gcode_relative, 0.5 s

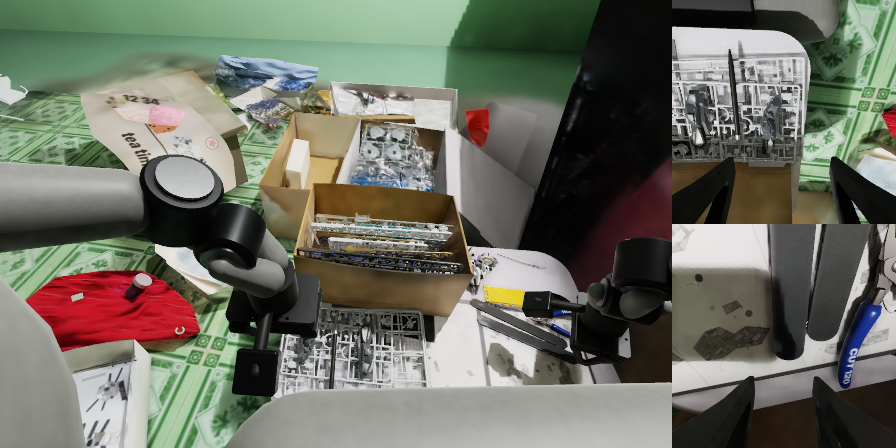R 297 -370 46, -10 -16 -98, 87 -49 0, 36. L 277 133 184, 0 1 -100, 8 100 1, 60. Base. Camera 66 61 615, 69 -1 -72, -2 -100 -1

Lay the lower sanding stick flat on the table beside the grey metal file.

T1 G91 G1 X1.3 Y0.3 Z-2.2 A0.1 B-0.1 C0.0 S36.2
T2 G91 G1 X-1.8 Y1.0 Z-0.9 A0.2 B0.3 C0.1 S60.0
